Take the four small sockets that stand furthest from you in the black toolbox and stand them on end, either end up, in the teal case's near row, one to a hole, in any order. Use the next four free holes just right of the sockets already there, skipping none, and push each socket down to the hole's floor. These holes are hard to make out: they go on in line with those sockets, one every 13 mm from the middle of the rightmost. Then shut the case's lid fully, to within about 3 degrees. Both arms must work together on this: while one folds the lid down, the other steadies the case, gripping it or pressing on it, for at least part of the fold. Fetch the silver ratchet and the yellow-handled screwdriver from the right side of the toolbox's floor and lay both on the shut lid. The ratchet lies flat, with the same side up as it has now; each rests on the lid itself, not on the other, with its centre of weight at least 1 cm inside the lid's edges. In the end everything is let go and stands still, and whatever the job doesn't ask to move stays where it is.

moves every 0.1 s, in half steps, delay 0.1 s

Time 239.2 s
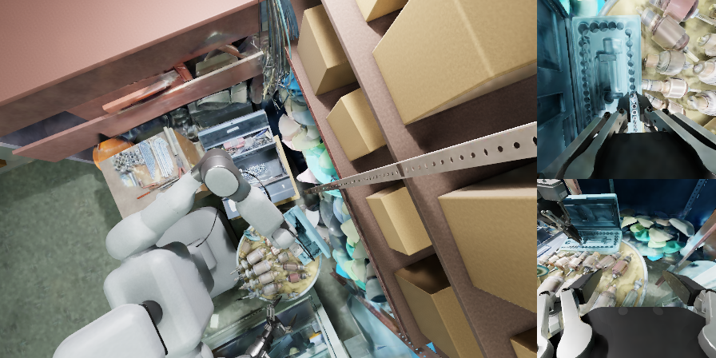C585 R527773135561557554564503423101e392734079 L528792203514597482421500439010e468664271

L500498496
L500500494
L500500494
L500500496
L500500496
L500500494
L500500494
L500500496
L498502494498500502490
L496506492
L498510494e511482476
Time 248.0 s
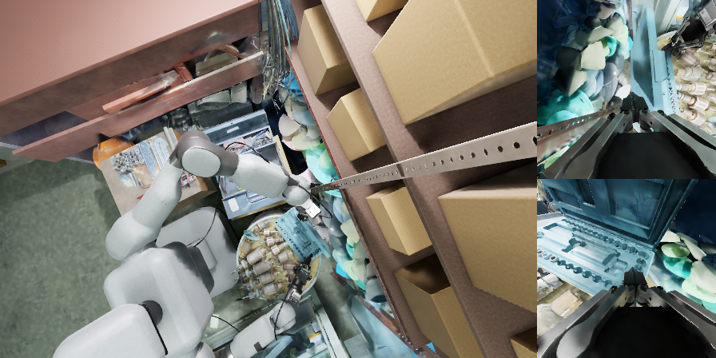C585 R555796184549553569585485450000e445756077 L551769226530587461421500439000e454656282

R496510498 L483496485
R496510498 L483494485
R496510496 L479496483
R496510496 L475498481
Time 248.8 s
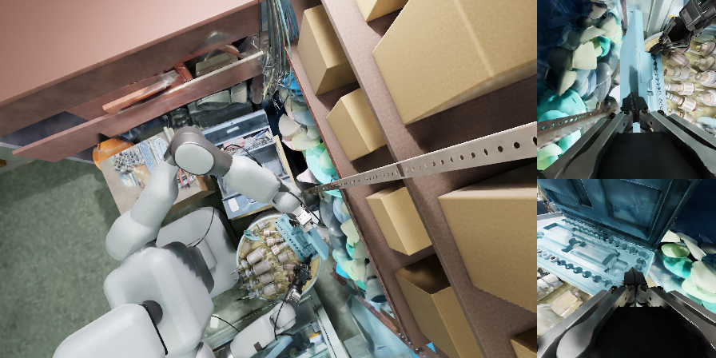C585 R555796184549553569585485450000e445756077 L543770220530587461421500439000e451654284

R496510498 L469512475
R496510498 L471512477
R496510496 L475512479
R496510496 L477514481
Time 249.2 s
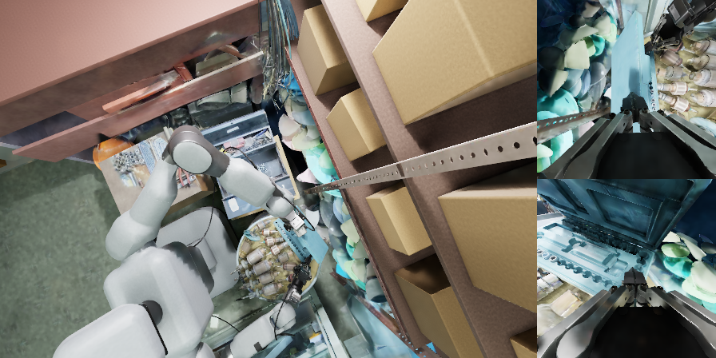C585 R555796184549553569585485450000e445755076 L537772216530587461421500439000e450654285

R489490481500500502514 L481514485
R480470465500500502507e484474463 L483512485
R465456436498500500519e463454442 L483514485
R456446420500500498514 L481518483
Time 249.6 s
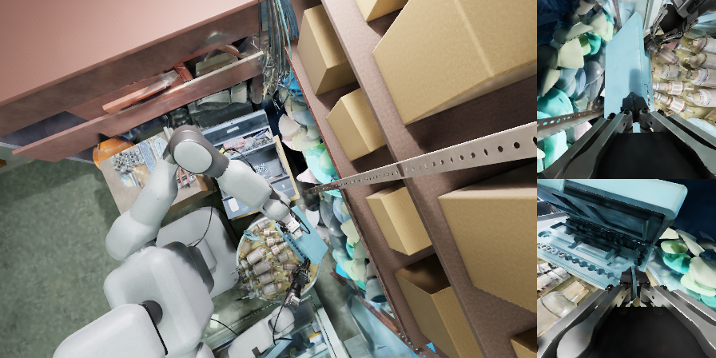C585 R551793176549554569585487450010e440751071 L534775213530587461421500439000e450656286

R448450412500500498529 L479524483
R450450410500500498521 L477526483
R457456424500498498524 L477530483
R467462436498498498514 L477532483
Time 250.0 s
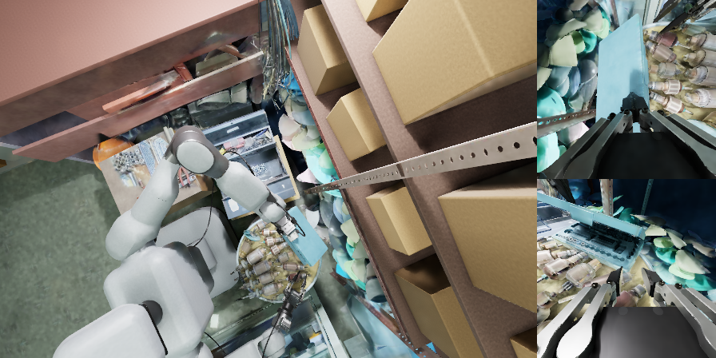C585 R541784159548554569586487450042e428740062 L530780210530587461421500439000e451658286

R482476465500500498508 L479534483
R494488490 L481536483
R498492504 L485536485
R500492504 L487534487
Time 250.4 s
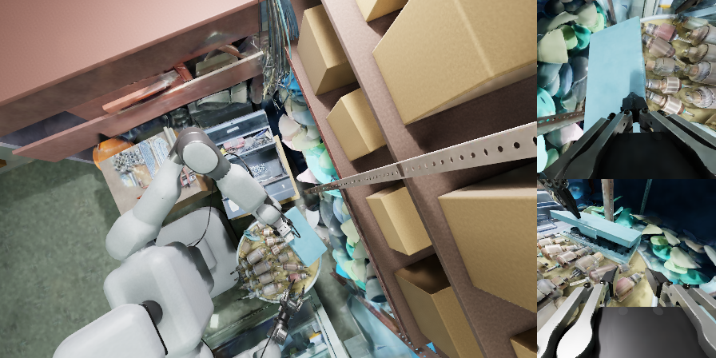C585 R539782154549554569585487450049e423736060 L526786208530587461421500439000e453662286

R500492504 L488530489e506530504
R500492504 L492526492e504530506
R500492504 L496522496
R500492504 L498518498
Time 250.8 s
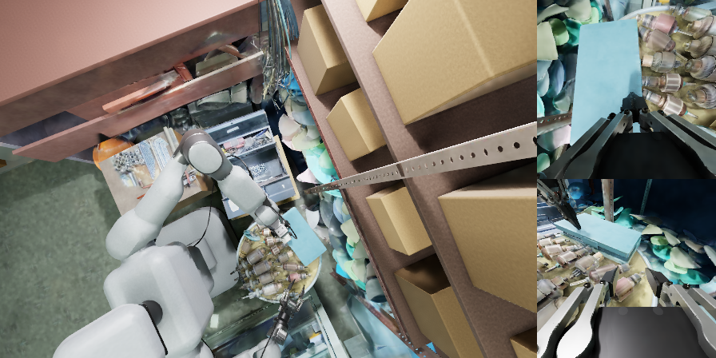C585 R539782154549554569585487450049e423736060 L525791207529587461421499439000e454666286

R500494502 L500514500
R500496502 L500510498
L500510498
L498514500
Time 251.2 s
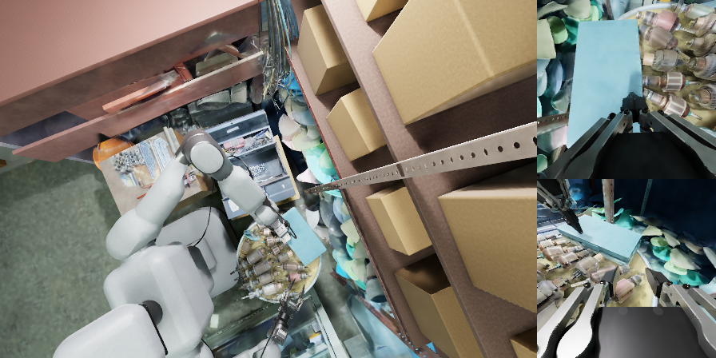C585 R538781155549553569586486450049e423736060 L525793206530587461421500439000e454668287

L496512500
L494512500
L494512500
L494512500
L494512500
L494512500
L494512500
L494512500
L494512500
L494512500
L494512500
L494512500
L494512500
L492482506
L488452509
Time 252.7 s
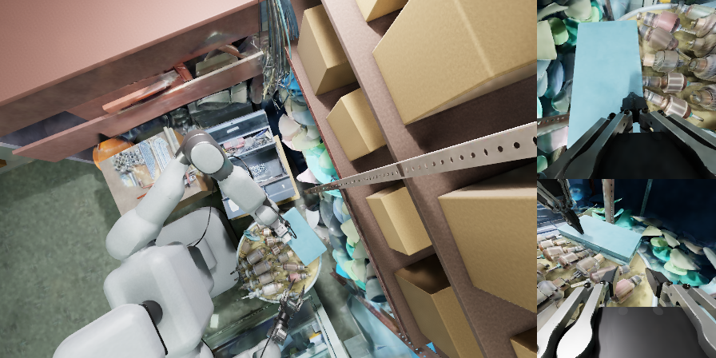C585 R538781155549553569586486450049e423736060 L524793207530587461421500439000e451666288

L468436551
L448440586
L434462619496484508507e365490570
L436472625491470512507e353510567
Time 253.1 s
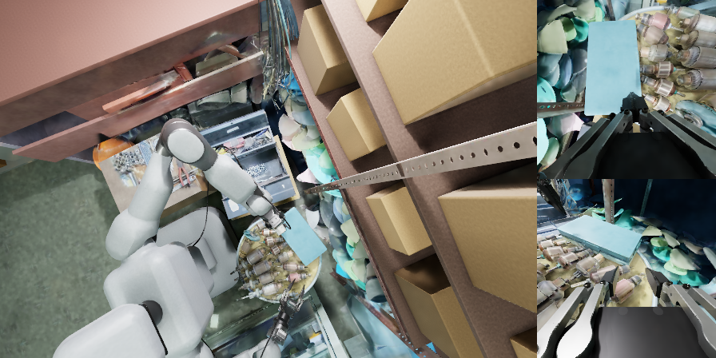C585 R538781155549553569586486450049e423736060 L515782223529588461423497436000e436661295

L450484620487458515510
L461492610485452519508
L467498607483450521510
L471500609483448519507
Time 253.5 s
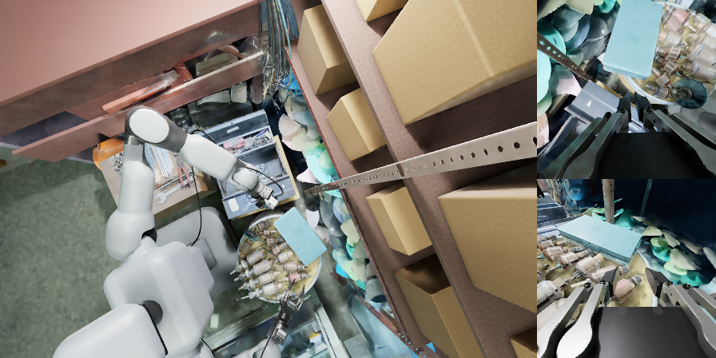C585 R538781155549553569586486450049e423736060 L505780246529588462450480416011e412663304

L471502609485448519510
L471504611485448521508
L473526611485448519509
L473548613487448519506
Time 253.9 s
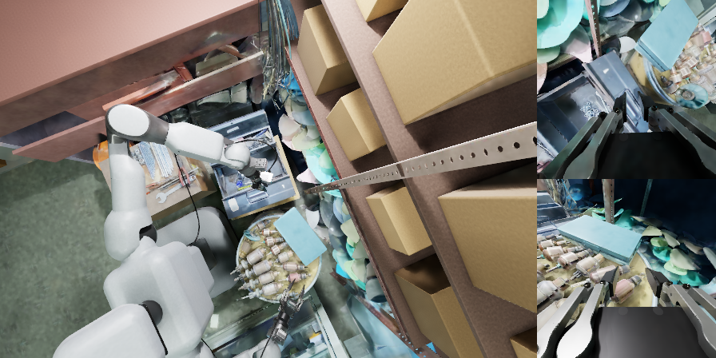C585 R538781155549553569586486450049e423736060 L498782266531587463487465407022e401667305

L470588589489460518500e512518503
L479614569493472512500e542524504
L482630539496486508496
L487632519498496504495
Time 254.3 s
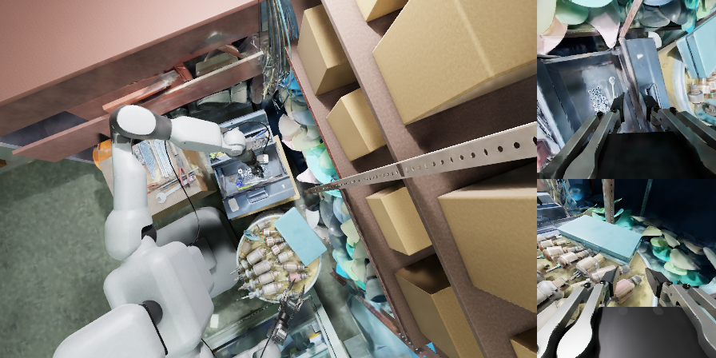C585 R538781155549553569586486450049e423736060 L495798279532588464510459409024e402671306

L492630508500500502494
L496628504
L500620494e548584492
L505614488e541588488
